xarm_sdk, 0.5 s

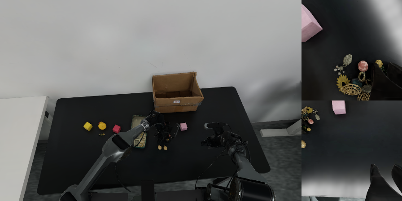R 240 -340 150, 30 2 -96, 5 -100 0, 26. L 326 -129 13, -17 -29 -94, -89 46 2, 17. Camera -80 -5 1050, 55 -4 -83, -5 -100 1
right.set_servo_cartesian([239.9, -339.8, 149.8, -179.8, -17.2, 2.8])
right.set_gripper_position(224)
left.set_servo_cartesian([326.4, -128.5, 13.0, 178.8, -19.5, -116.7])
left.set_gripper_position(148)

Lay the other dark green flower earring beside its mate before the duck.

right.set_servo_cartesian([239.7, -339.7, 150.0, -179.9, -17.1, 2.8])
right.set_gripper_position(216)
left.set_servo_cartesian([323.2, -97.8, 52.6, 177.8, -19.0, -114.8])
left.set_gripper_position(118)
